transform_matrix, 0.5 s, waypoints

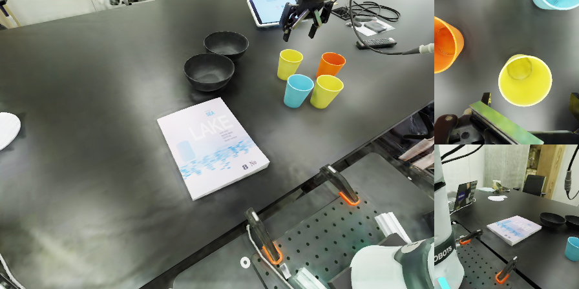R 602 -281 140, 0 0 -100, 20 98 0, 88. Camera 139 273 483, 50 -30 -81, -47 -88 3
matrix: -0.979 0.201 -0.002 0.602 0.201 0.979 -0.001 -0.281 0.002 -0.001 -1.000 0.140; gripper: 0.088

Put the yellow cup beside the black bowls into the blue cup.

matrix: -0.979 0.202 -0.002 0.602 0.202 0.979 -0.002 -0.278 0.001 -0.002 -1.000 0.073
